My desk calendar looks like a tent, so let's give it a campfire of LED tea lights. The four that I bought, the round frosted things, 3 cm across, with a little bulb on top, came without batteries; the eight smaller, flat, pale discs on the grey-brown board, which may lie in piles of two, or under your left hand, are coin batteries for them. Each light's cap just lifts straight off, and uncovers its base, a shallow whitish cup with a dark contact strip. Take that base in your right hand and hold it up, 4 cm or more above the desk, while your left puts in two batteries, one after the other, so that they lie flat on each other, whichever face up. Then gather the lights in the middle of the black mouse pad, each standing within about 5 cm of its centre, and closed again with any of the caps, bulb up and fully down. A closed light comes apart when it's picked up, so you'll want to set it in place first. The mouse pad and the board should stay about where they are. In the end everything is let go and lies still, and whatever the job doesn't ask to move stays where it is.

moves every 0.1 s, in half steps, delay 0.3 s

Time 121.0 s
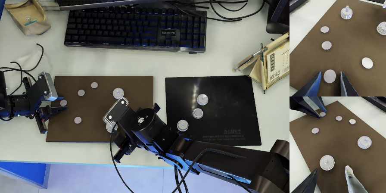C567 R471705316437563545560503580044 L431712335572562532541499409032

R482492504505498503500
R483492506
R488490508
R490488508505500503500
R494488508
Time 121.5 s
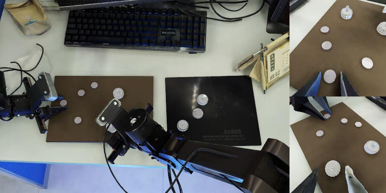C567 R468706315436564544558503581044 L431712335572562532541499409032

R496488508
R496490508
R496490508
R498490507
R497492505
R499494504
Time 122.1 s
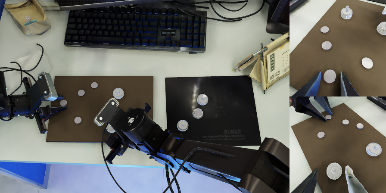C567 R467705315436563543558503582044 L431712335572562532541499409032

R499496504
hold
hold
hold
R500514500
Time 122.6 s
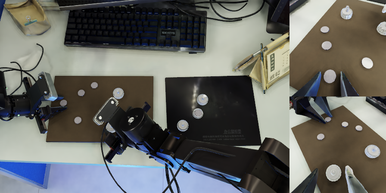C567 R467704316435562544558502581044 L431712335572562532541499409032

R500530500
R502538499
R502536499
R500524500
R502520499
R502512499500500500475
